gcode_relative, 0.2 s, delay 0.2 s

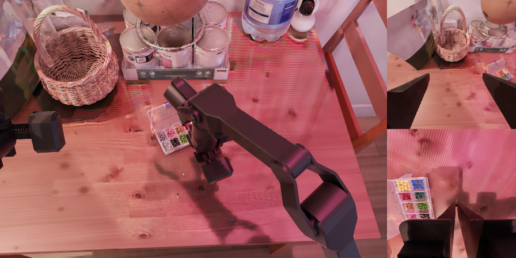R 378 -22 54, 6 1 -100, -94 -34 -6, 3. L 354 305 292, 76 1 -65, 1 -100 -1, 86. Camera 53 17 788, 47 -2 -88, -5 -100 0

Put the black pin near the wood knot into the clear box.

T1 G91 G1 X5.5 Y8.0 Z-1.9 A-0.2 B-1.8 C9.9 S0.0
